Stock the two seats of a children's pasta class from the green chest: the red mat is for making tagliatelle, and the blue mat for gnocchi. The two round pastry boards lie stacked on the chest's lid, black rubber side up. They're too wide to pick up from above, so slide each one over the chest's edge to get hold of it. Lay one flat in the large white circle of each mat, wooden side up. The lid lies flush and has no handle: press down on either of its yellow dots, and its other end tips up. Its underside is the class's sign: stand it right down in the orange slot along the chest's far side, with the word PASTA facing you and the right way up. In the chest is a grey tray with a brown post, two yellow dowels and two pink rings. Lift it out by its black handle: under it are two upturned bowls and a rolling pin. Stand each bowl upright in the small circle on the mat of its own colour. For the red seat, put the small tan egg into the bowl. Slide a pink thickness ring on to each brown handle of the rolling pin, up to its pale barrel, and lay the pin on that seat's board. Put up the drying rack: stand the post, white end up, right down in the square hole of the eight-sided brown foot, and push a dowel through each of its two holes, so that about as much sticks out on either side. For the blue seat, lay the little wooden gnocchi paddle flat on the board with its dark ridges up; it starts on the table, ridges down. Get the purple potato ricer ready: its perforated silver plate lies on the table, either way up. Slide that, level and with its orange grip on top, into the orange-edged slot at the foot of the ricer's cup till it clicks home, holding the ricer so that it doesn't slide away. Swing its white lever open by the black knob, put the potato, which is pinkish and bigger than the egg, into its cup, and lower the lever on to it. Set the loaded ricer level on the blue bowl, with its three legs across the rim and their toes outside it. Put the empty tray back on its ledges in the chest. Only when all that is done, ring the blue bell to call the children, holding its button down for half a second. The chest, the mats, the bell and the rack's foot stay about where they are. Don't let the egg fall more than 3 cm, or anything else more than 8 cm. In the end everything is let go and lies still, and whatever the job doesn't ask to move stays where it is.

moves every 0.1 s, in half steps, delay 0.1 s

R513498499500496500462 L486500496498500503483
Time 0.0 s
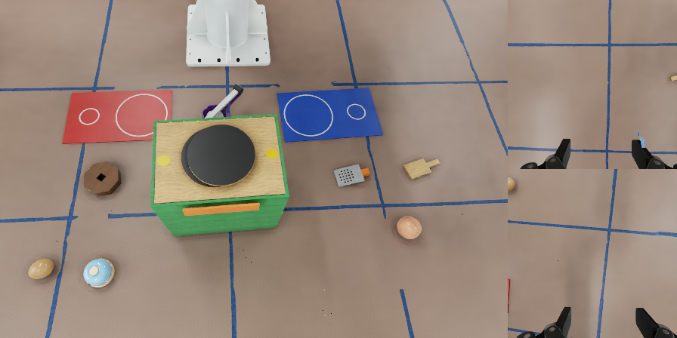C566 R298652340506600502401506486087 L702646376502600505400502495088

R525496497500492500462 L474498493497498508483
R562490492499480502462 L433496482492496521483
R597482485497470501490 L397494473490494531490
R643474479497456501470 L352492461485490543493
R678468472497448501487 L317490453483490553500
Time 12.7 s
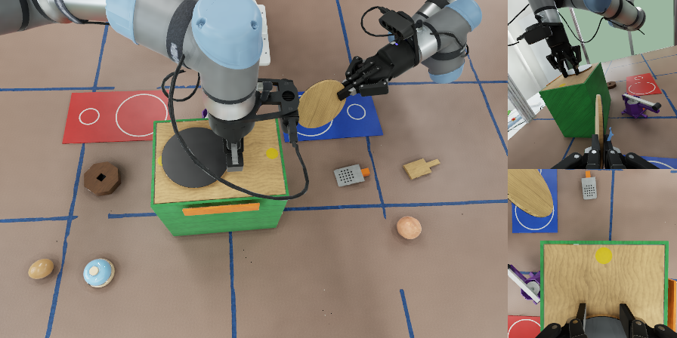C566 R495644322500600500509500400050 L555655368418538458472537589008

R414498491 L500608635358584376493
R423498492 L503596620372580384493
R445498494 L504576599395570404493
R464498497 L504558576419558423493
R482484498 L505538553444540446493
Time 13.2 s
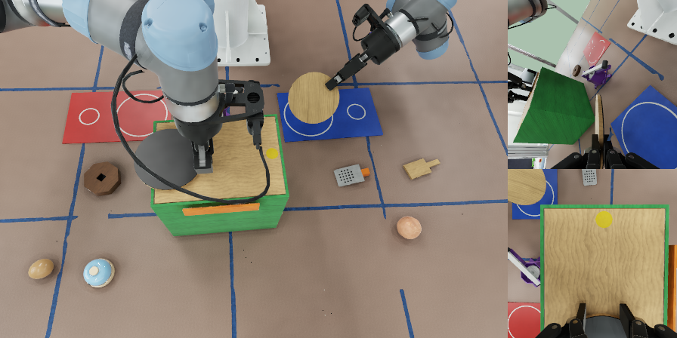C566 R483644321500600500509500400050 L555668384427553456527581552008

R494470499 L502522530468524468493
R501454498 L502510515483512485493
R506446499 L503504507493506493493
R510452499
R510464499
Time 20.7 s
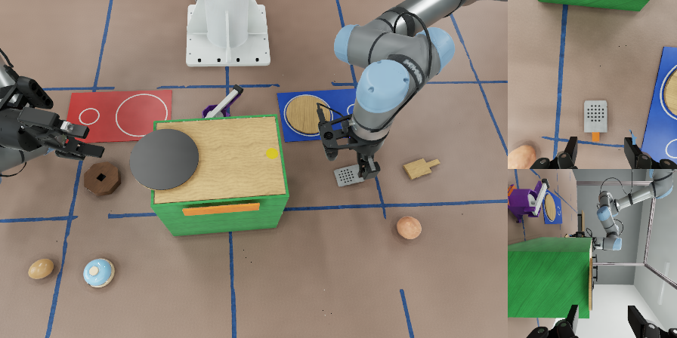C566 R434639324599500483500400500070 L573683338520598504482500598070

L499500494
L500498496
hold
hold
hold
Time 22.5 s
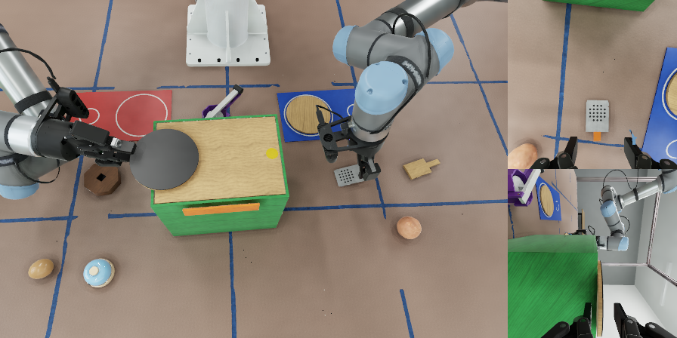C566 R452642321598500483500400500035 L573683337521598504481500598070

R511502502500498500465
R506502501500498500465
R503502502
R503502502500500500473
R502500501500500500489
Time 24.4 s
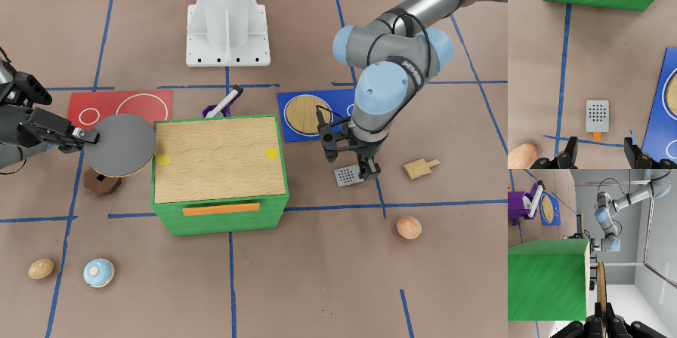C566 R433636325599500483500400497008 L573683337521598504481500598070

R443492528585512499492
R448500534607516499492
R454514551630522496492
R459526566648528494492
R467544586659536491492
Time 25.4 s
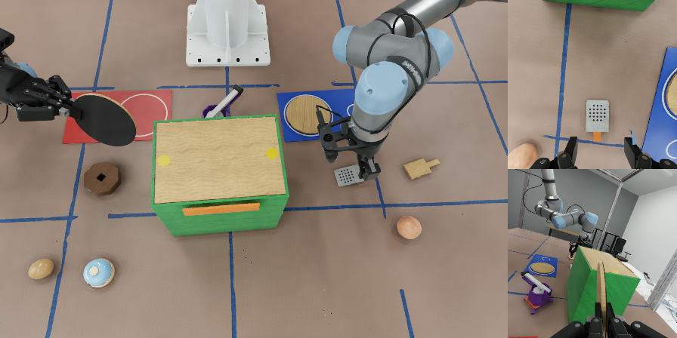C566 R422644345593525472478477405008 L573683337521598504481500598070

R509596640658572478492
R511598641656576477492
R512598640652582475492
R511596637649586473492
R508586626639586474492
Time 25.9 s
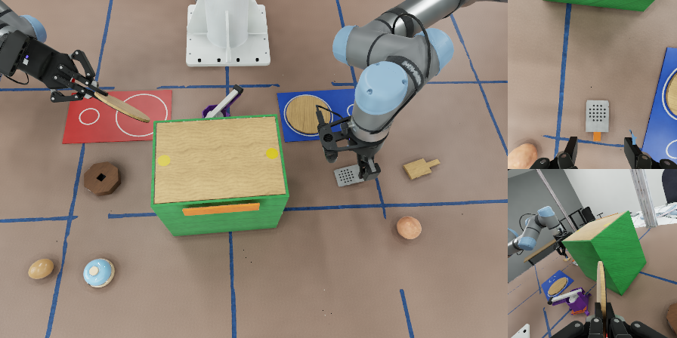C566 R424658365585541467448553433008 L573683337521598504481500598070

R504578614629586475492
R503562594609578476492
R500552575593570480492
R498536556569554484492
R499526539552540488492
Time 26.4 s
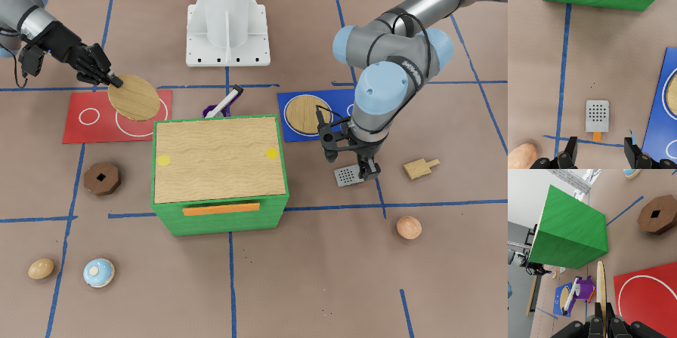C566 R425669381576554463443582503008 L573683337521598504481500598070

R498516525533526492492
R498510515519516496492
R497504508511508497492
R498502503506504499492
hold
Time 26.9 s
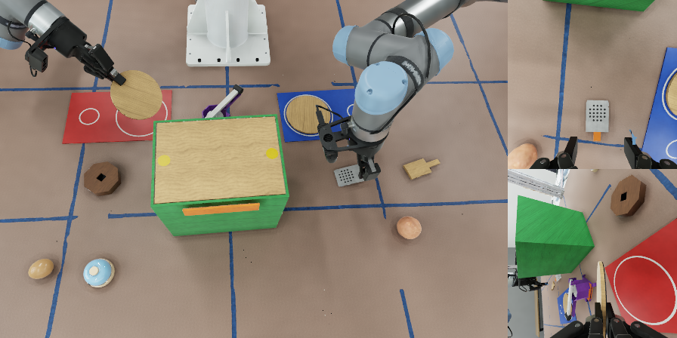C566 R425672386573557463449582525008 L573683337521598504481500598070

hold
hold
R498510499
R497520498
R495542497
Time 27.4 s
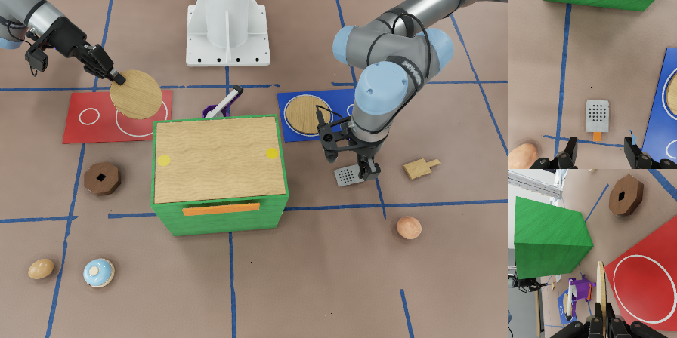C566 R424672386573558463449582527008 L573683337521598504481500598070

R496562495
R498568496
R498566496
R499556497
R501548498
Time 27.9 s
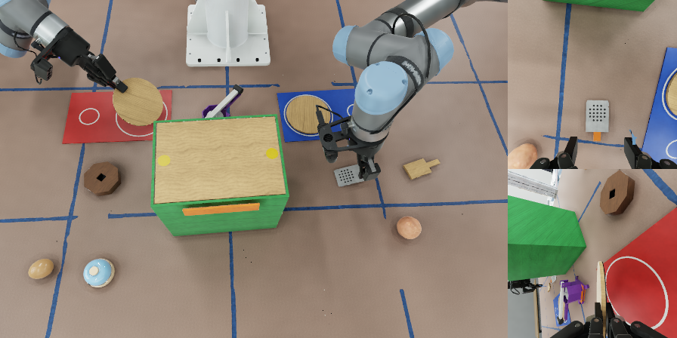C566 R424680385573558463449582527008 L573683337521598504481500598070

R501532498498500499540
R501520498498500499540
R501512498497500501540
R501506498497500501540
R502504501499500502540
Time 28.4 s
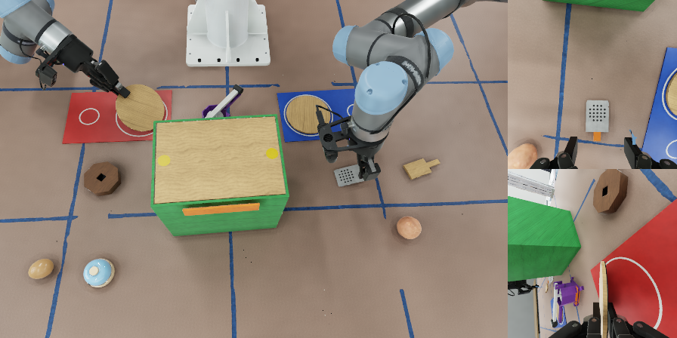C566 R424685385573557463449582527021 L573683337521598504481500598070

R502502501500500500540
R502500501500500500540
R500500500500500500540
R500500500500500500537
R500500500500500500527
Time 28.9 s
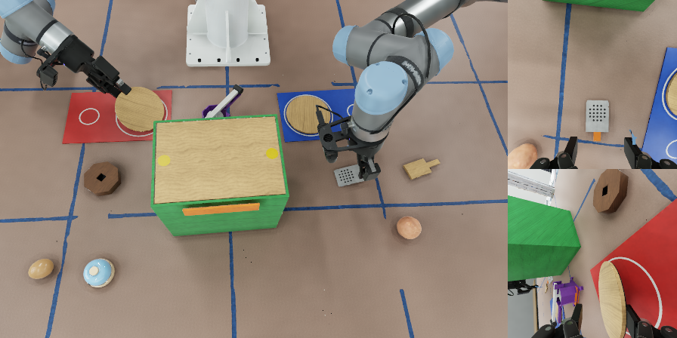C566 R424685385573557463449582526068 L573683337521598504481500598070

R500500500500500500512
hold
R496510502
R493520503
R484530507
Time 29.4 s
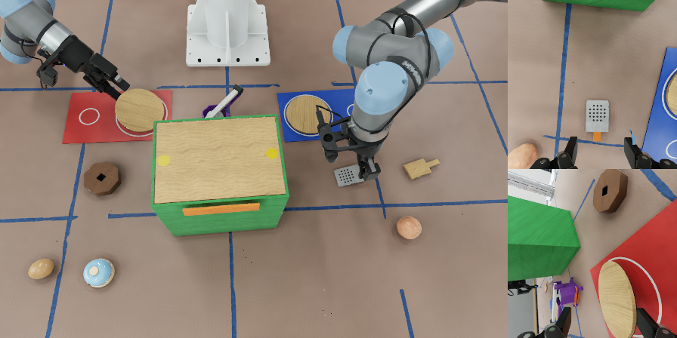C566 R424686385573558463449582526087 L573683337521598504481500598070

R476536511
R466530516
R457520523
R451508526
R443498528
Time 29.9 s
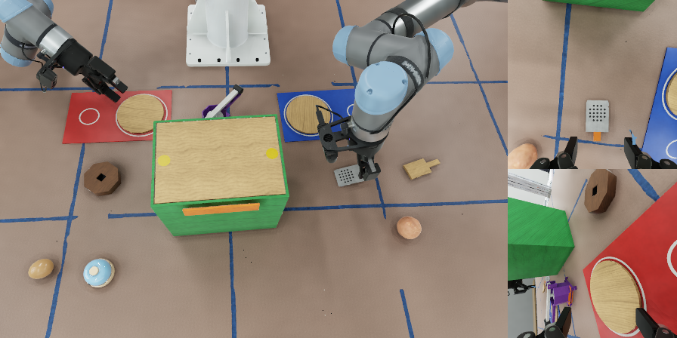C566 R420690387573557463449582526087 L573683337521598504481500598070

R443472528
R443448528
R452436524
R461434521
R473450514
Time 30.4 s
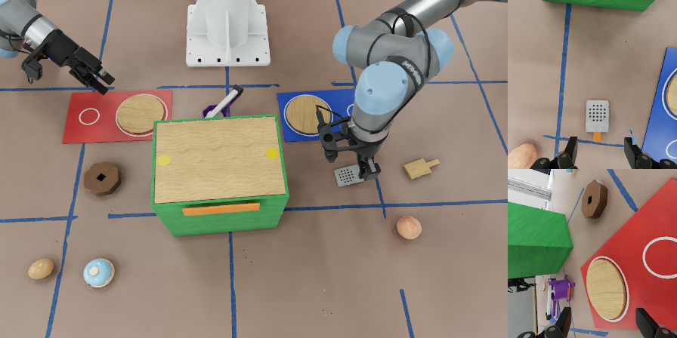C566 R412686391573558463449582526087 L573683337521598504481500598070

R483466508
R491480504
R494490501
R497494501
hold
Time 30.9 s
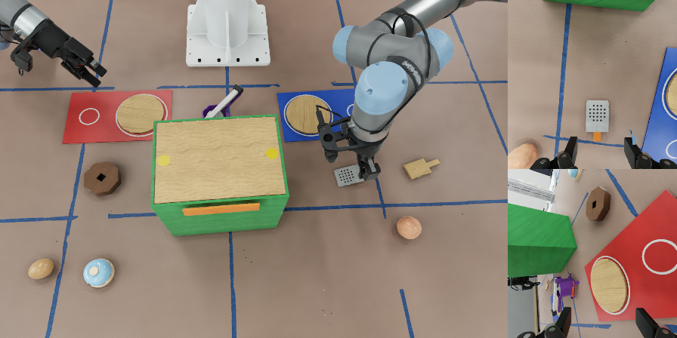C566 R409681393573557463449582526087 L573683337521598504481500598070

hold
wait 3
R500488500 L503516499
R500476500 L504530500
R504460498496494500460 L510564499
R506450499488488500460 L514594500
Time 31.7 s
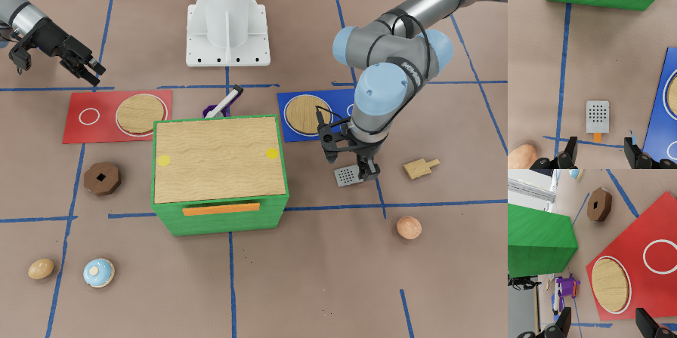C566 R409679393573557463449582526087 L573684337521598504481500598070

R513436494475474498460 L515598498
R521424489463462495490 L516594501
R547404478442446492460 L513578501
R570388468422432489475 L513564501
R608374452405424485490 L509544501
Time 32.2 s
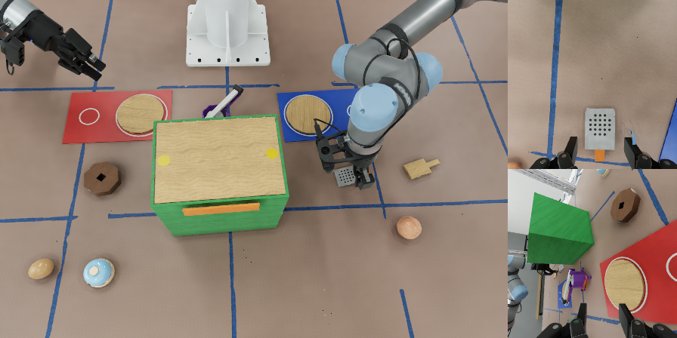C566 R412669392579551466448585506048 L575697337521598504481500598070

R634370440393420482490 L506528501
R656372428386426478494 L504516500502500501460
R670376420384430474500 L502508501502500501460
R681380415382438471500 L502504501500500500460
R686384411379444467500
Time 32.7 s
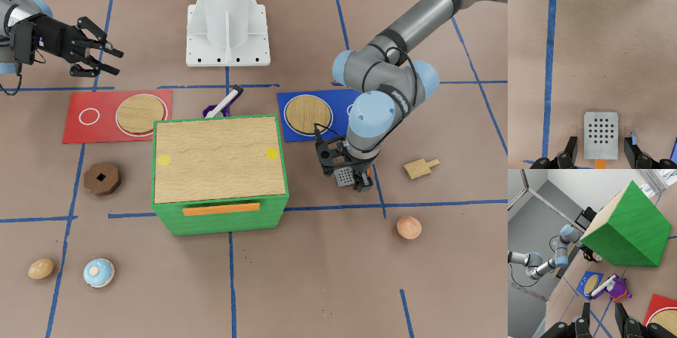C566 R432651383594527479466575444038 L576701337521598504481500598065

R685390413379452464500 L502502501500500500460
R679394414379458460500 L502502501500500500460
R656406425388466460500 L502502501500500500460
R632418436401474462500 L502502501500500500460
R598436453422482470500
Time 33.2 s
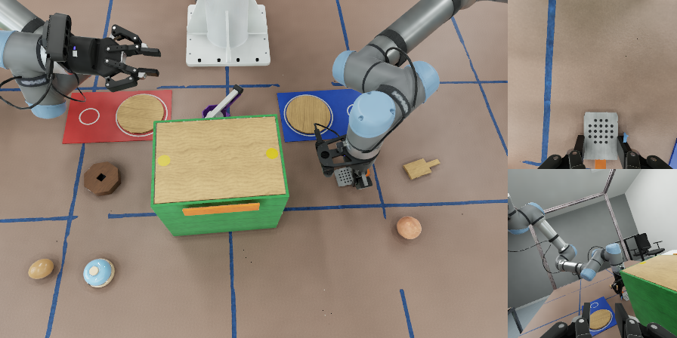C566 R459635371600501496496531405038 L576701337521598504481500598050

R571452466442488476500
R544470478463492484500
R526482485478496491500
R513492491489498495500
R506496494494500499500
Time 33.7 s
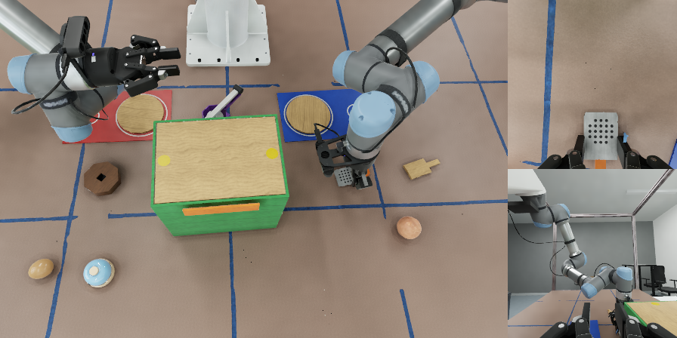C566 R469628366599489504504502400038 L576701337521598504481500598050

R502498497
hold
hold
hold
hold
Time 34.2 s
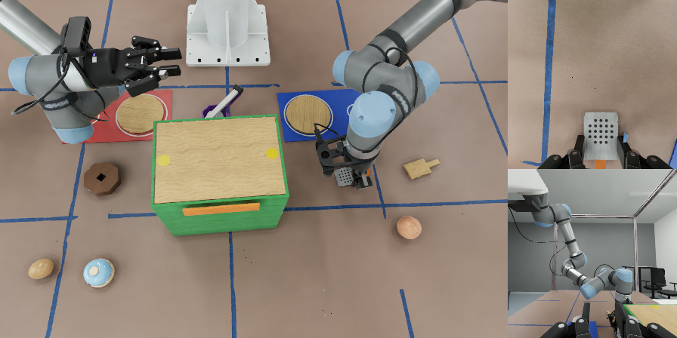C566 R470628365599488504504500400038 L576701337521598504481500598050

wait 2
R512498500 L502488501
R522496502 L502476501
R550494503 L500440500500500504490
R572492505 L496408500499500509490
R577492506 L483366504499502535490
R572494505 L469334509498504560490
R552496504 L440314521496506585490
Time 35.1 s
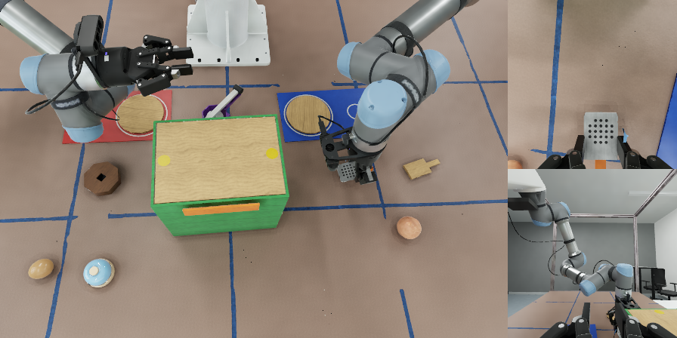C566 R477627365599488504504500400038 L575692337515599504481499598050

R533498504 L414300531495506603490
R518500504 L385302544492508611490
R510502504 L366306555491508612490
R505502503 L348318565490508610490
R503502502 L338330573490508610490
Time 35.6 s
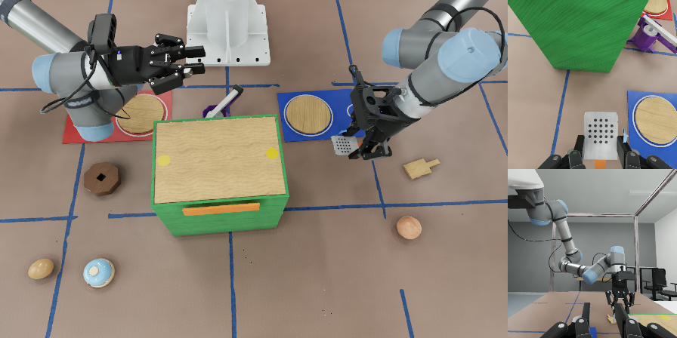C566 R482626366599488504504500400038 L561665341465594501486494599049

L331344578490508607490
L326352582490506607490
L314358586490506610490
L308358587488506613490
L308358587488504617490
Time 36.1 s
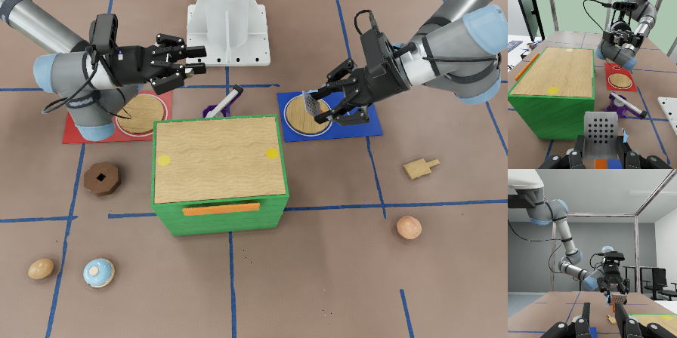C566 R482626366599488504504500400038 L535643351422562497492495600049

L312360585487502619490
L335370576489502611490
L357380566489500604490
L393406551491500582490
L423428537494498562490
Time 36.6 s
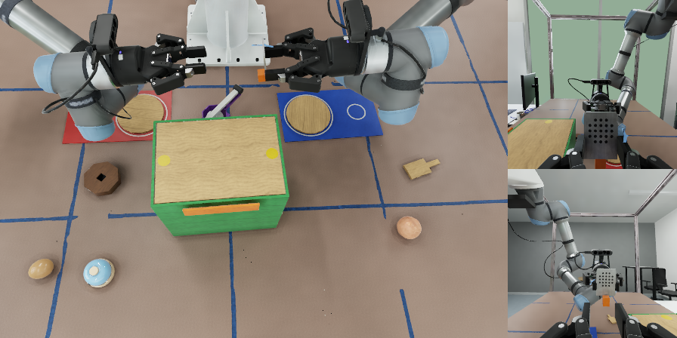C566 R482626366599488504504500400038 L508623363400509496496499600049

L452452524496498540490
L473472514498500525490
L486484508499500513490
L492492505500500507490
L494496501
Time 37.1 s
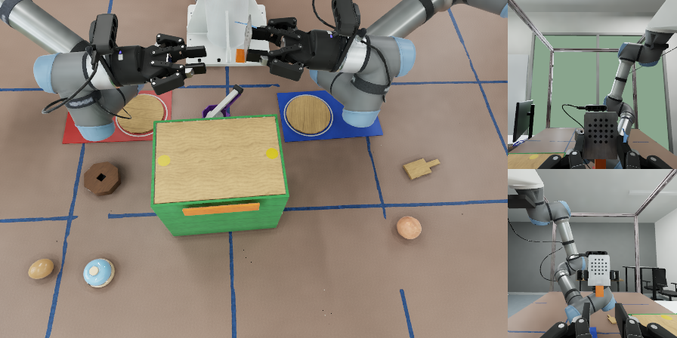C566 R482626366599488504504500400038 L501616366401487495495500600049

L497498501
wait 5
R509498501
R519496503
R547492504499498497500
R574488506
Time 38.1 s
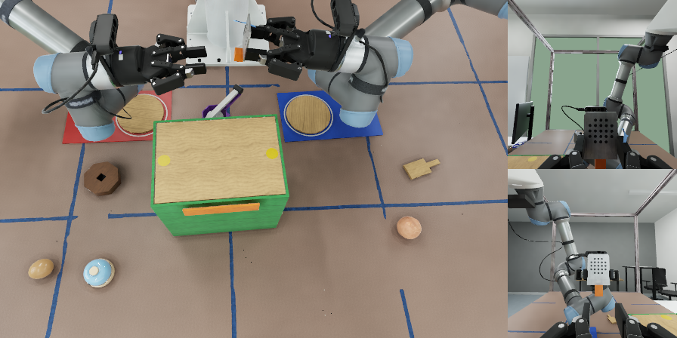C566 R483626366599488504504500400038 L500616367401486495495500600049

R586488509
R591488510499498497500
R580490508
R567492506
R546494505
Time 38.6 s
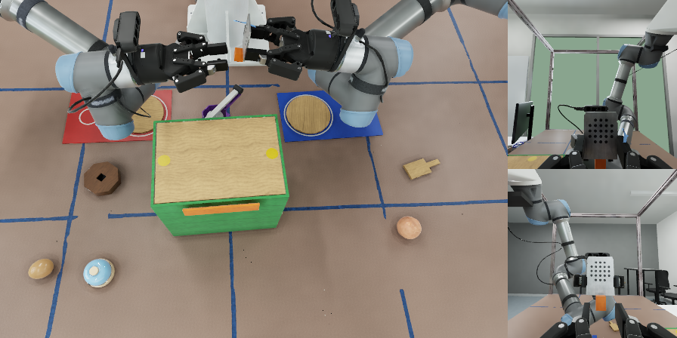C566 R494624367599487505505500400038 L501616367401486495495500600049

R528498504
R517500503501498498462
R508500503502500501462
R506500501502500501462
R505500503
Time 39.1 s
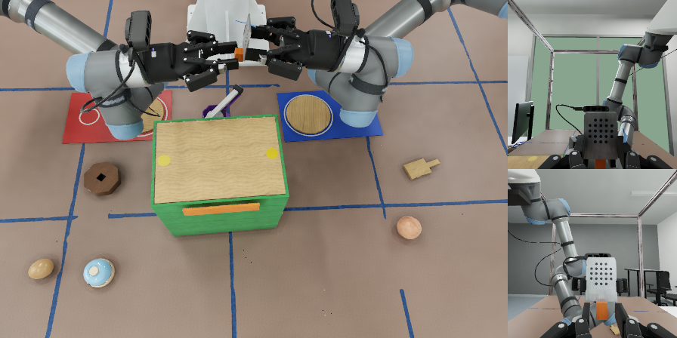C566 R498624367599487505505500400034 L501616367401486495495500600049

R503500502500500500470
R502500501500500500484
R502500501500500500484
R502500501500500500484
L497500501500500500522
L497500501500500500522
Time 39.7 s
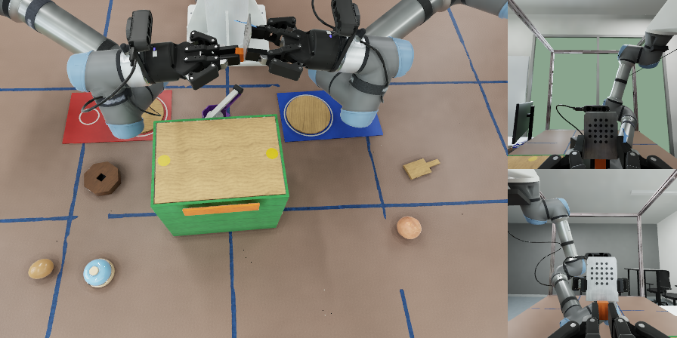C566 R499624367599487505505500400016 L501616367401486495495500600049

L497500501500500500522
L497500501500500500522
L512502500500500500521
L525504502500500500506
R486500500 L547508504497500498468
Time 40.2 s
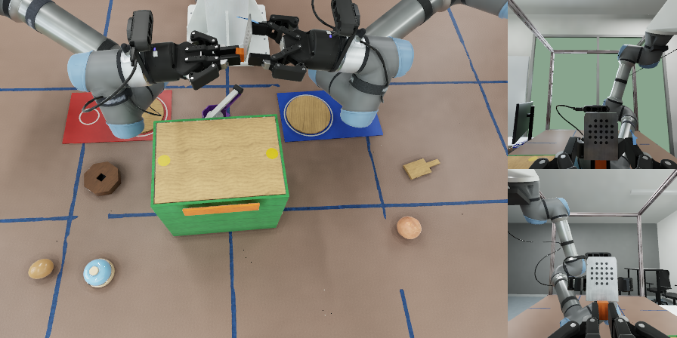C566 R499624367599487505505500400016 L501616367401486495495500600071

R472502499 L566510504493498496468
R453506499502500508490 L563514504478496486468
R436512497505502518490 L555516506464492478490
R409516502513506539490 L544524509441488463478
R384522508519510559490 L538532512422484451493
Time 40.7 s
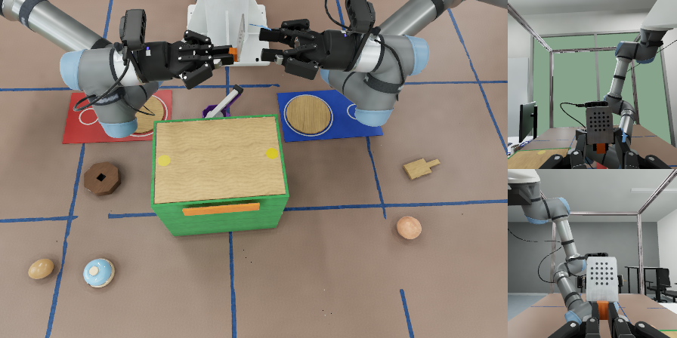C566 R495624367599490505505501400016 L509618367401490495494508599043

R349532523527518581490 L528550520398488433500
R317542539531524597490 L521566527380490420500
R300562559535530607490 L506588539367502407500
R291578574536536612490 L493606550363512398500
R308604585533540613490 L478624557360526391500
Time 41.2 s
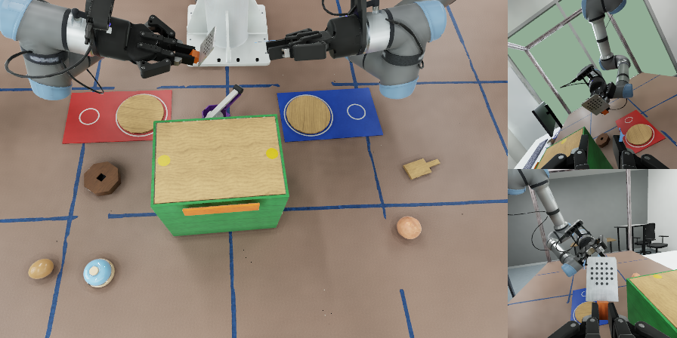C566 R473630371595531497492514401016 L512625370403518485499558581039

R327626595530542611490 L467638564360538381500
R368654594526544606490 L455650571361554375500
R402676592522544601490 L447660578362568366500
R450696584518542592490 L442666582369584359500
R484708578512540586490 L440670585376596351500
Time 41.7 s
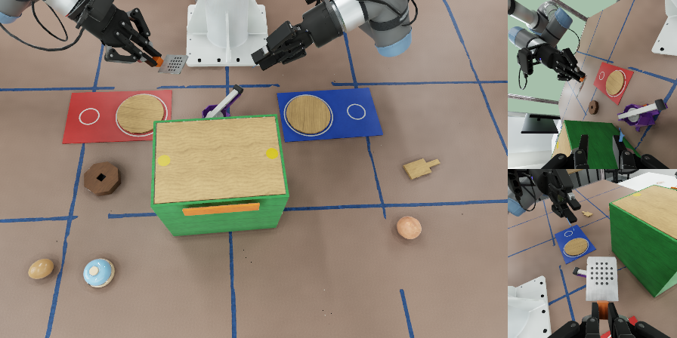C566 R451651384562577488461517409016 L507642376419553475544584532039

R516698564509534572490 L442660584389606353500
R537682554507530561490 L447650580403612354500
R537646539504522547490 L458626571423608367500
R533612530502518534490 L467602560441598383500
R523574519501512522490 L479572546459576411500
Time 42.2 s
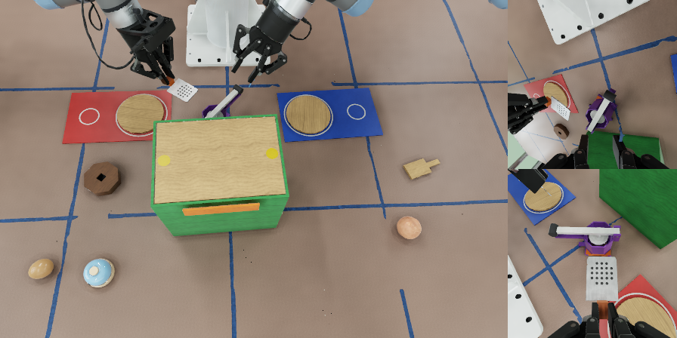C566 R453678393528595485442504419016 L499663386453583469587536467039

R512544510500506514490 L486548534474556436500
R506526506500504507490 L492530521485534460500
R501514503 L496518514492520476500
R500508500 L497510508496510488500
R498506499 L499506506499504494500
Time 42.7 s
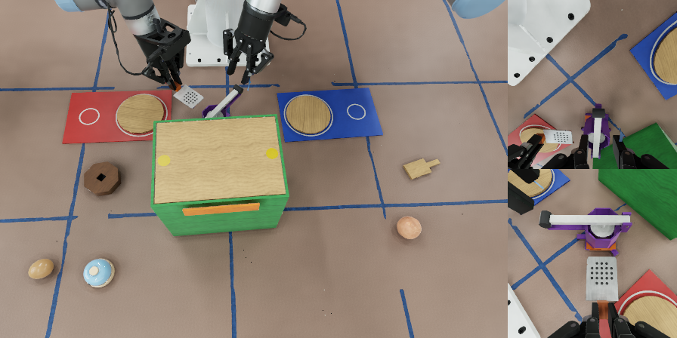C566 R455685395521596484439500421016 L497670391473590466580501440039

L498504503
L498504503
L499504502
hold
hold
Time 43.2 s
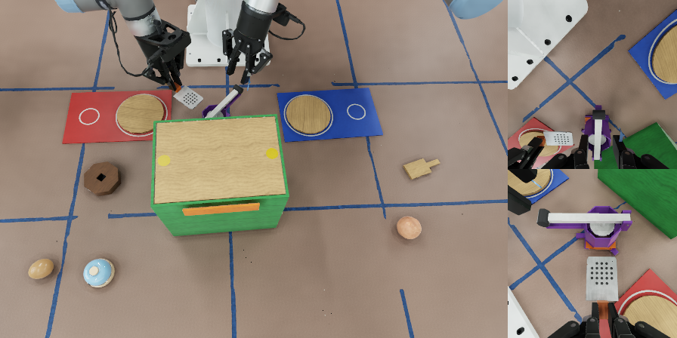C566 R455686395520597484439500421016 L497671391474591466579500439039

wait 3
R505510496 L498508496
R511522490 L495518492
R516546486 L486546482
R521564482 L477570469
R517568485 L471586460
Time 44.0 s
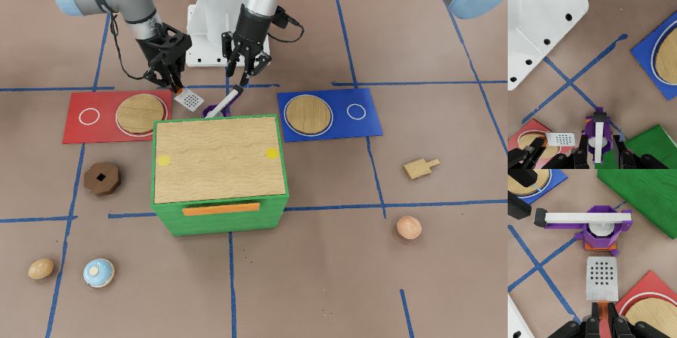C566 R456688394520597484439500421016 L496674391474591467579500439039

R514566490 L468596456
R509550494 L472584461
R505532496 L478572467
R503518499 L484556473
R503510499 L488544478
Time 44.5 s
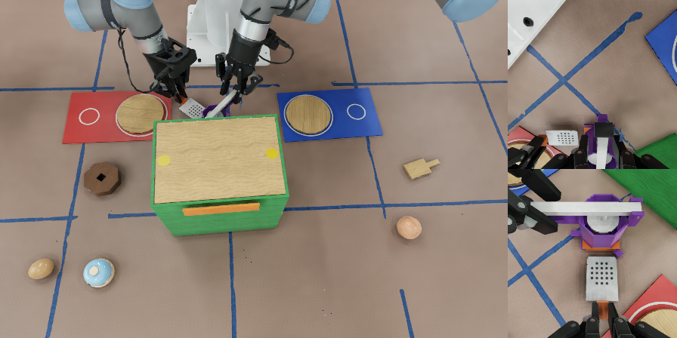C566 R458697392520597484439500421016 L492687386474591467579500439039

R502504501 L491530485
L495518490
L497508493498502499461
L499502494498502499461
L500500496500502500461
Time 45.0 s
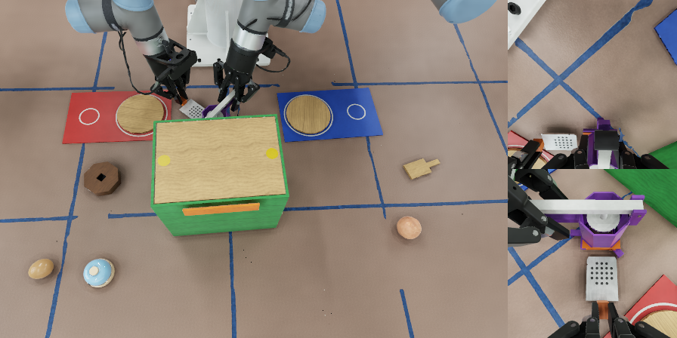C566 R458698392520597484439500421016 L490691384474591467579500439039

L500500496
L500500496500500500471
L500500496500500500485
L501500498500500500486
L500500500500500500486
